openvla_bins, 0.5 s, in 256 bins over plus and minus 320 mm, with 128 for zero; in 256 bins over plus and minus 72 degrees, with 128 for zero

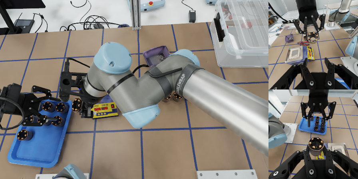R -190 62 563, -48 43 77, -12 -90 42, 50. L -294 78 583, 75 25 62, -4 94 -33, 70. Camera 793, -6 -41 -91

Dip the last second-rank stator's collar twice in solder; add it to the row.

128 128 128 128 128 128 31 80 149 154 136 124 171 203
